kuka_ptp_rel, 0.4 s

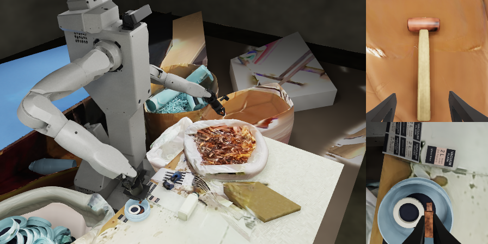R joints -38 -95 76 101 -17 4 51, 353 -525 84, 2 33 -94, 100 -3 0, 9. L joints -13 31 8 -79 60 32 -30, 449 611 -126, 43 35 -83, 64 -77 0, 59. Camera 886 -1454 1222, -28 78 -56, 94 34 0

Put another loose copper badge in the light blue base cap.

R: PTP_REL {A1 1.22, A2 1.65, A3 1.43, A4 -2.39, A5 0.92, A6 1.30, A7 -2.29}
R: GRIP(0.0)
L: GRIP(59.7)
